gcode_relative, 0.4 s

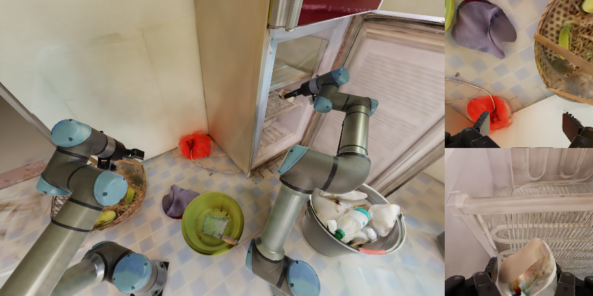R 866 -401 450, 65 40 -64, -53 85 0, 63. L 375 380 421, 48 3 -88, -4 100 1, 88. Camera -86 -47 967, 69 5 -72, 4 -100 -2

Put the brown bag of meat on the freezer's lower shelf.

T1 G91 G1 X0.1 Y0.3 Z0.1 A-0.1 B0.1 C0.0 S28.0
